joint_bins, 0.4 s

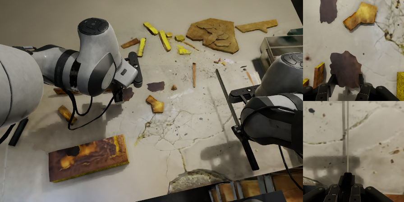R joints -2 -21 -3 -169 -3 135 -5, 265 -332 97, -20 0 -98, 4 -100 0, 17. L joints -5 18 -19 -125 8 143 59, 514 74 93, 0 -3 -100, -100 -3 0, 47. Camera 147 21 772, 43 -8 -90, -19 -98 0

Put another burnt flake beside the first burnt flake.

128 128 128 128 128 128 128 1 101 188 133 227 136 87 116 103
